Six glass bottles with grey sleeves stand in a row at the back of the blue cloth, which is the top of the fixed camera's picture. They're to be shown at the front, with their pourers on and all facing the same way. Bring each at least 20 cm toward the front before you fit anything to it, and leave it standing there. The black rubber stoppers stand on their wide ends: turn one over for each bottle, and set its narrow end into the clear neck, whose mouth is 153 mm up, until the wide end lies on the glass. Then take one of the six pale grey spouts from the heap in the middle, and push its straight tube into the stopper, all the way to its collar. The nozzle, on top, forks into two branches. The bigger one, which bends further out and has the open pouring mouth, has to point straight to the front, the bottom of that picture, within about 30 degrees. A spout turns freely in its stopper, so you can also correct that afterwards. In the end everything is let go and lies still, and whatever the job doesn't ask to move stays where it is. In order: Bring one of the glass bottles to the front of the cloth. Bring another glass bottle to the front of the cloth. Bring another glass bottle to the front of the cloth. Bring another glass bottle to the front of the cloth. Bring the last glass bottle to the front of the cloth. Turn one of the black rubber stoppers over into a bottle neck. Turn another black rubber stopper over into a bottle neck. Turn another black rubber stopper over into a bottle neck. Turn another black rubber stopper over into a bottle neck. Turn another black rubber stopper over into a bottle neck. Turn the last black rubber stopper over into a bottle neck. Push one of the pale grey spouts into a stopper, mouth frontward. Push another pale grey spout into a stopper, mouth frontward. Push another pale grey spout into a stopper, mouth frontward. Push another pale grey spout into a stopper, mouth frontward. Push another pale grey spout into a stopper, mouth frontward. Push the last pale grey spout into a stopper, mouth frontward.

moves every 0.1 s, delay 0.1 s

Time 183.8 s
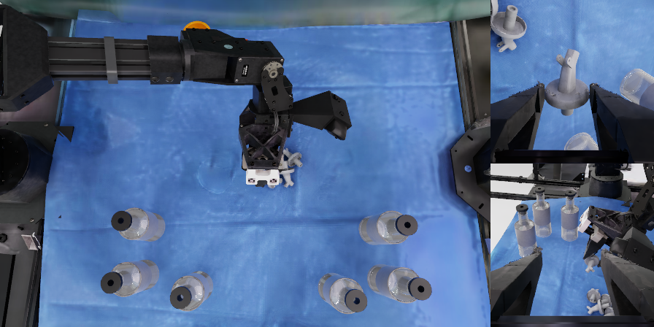C576 R557584276402515487487498599042 L503642278500585447494447415032

L514491481486508485490
L513492481487508485490
L512493479487507485490
L513494479487507485490
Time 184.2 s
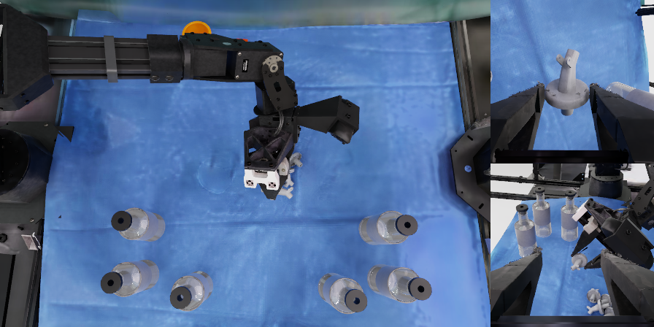C576 R557584276402515487487498599042 L509637272511575435473439426032

L513495478487507484490
L513496477488506484490
L513498477489505484490
L513499476489505485490
